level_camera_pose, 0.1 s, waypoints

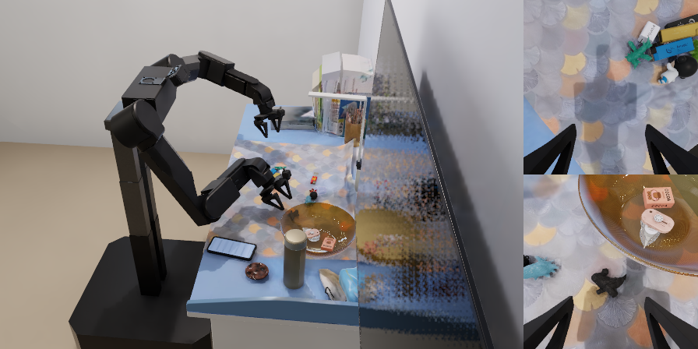R 88 1152 1501, 64 71 -30, -43 1 -90, 72. L 44 1088 1913, 25 93 -27, -72 0 -69, 68. Camera 1217, 0 56 83, 100 0 0
R522788625564571470457501410072 L511772728525593473428500431068

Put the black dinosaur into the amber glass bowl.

R523792625562573469455500411074 L511772728525593473428500431069
